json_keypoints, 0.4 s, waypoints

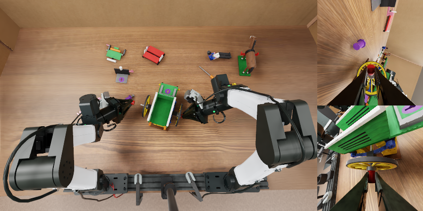R 261 -85 62, -12 79 -60, 83 -25 -50, 16. L 322 148 60, 57 -69 -45, 48 -17 86, 17. Camera 59 26 791, 32 0 -95, -2 -100 0
{"right": {"points": [275.0, -180.0, 133.8, 246.4, -80.1, 71.1, 276.0, -89.1, 53.4]}, "left": {"points": [253.8, 231.0, 113.8, 330.8, 145.1, 75.9, 313.2, 151.3, 44.1]}}

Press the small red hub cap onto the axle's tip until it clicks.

{"right": {"points": [275.0, -180.0, 133.9, 252.9, -82.1, 67.2, 269.5, -87.2, 57.3]}, "left": {"points": [249.0, 214.7, 113.7, 321.7, 129.6, 69.3, 311.9, 132.6, 52.1]}}
